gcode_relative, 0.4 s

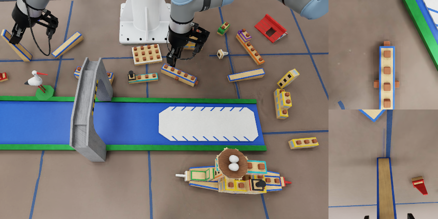R 189 -522 131, 0 -69 -72, 100 -1 1, 57. L 309 110 103, 1 1 -100, 86 -52 0, 50. Camera 845 -9 791, -42 7 -91, 8 100 5

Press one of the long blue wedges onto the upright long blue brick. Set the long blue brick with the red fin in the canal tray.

T1 G91 G1 X-0.3 Y-16.2 Z-22.8 A0.0 B0.0 C0.4 S57.4
T2 G91 G1 X10.0 Y14.7 Z-40.9 A0.1 B0.3 C-0.3 S30.9
